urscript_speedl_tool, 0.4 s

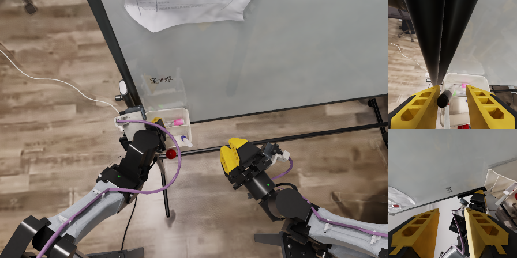R 83 778 192, -60 -5 80, -30 94 -17, 40. L -124 884 283, 4 54 84, 96 -27 12, 40. Camera 1914, 0 96 29, 100 0 0

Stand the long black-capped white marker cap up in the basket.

speedl(in_tool([0.000, 0.000, 0.000, 0.00, 0.00, 0.00]), a=5) # right
rq_move(144) # right
speedl(in_tool([0.022, 0.004, -0.130, 0.02, 0.00, 0.02]), a=5) # left
rq_move(146) # left
